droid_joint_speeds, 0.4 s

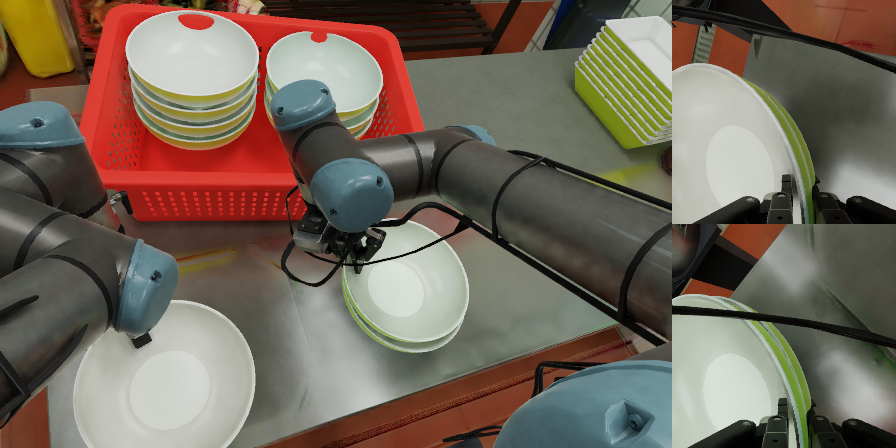R joints 91 -85 119 -106 -109 45, 377 -249 111, -29 -33 -90, 60 67 -43, 14. L joints 52 -83 117 -109 -111 37, 344 83 111, -41 -14 -90, 86 28 -43, 14. Camera 88 16 775, 46 -33 -83, -32 -93 19

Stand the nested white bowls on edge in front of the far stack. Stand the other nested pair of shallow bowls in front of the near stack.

[-0.18, -0.61, -0.02, 0.03, 0.30, 0.25, 1.00, -0.25, -0.39, -0.24, 0.11, 0.49, -0.07, 0.99]
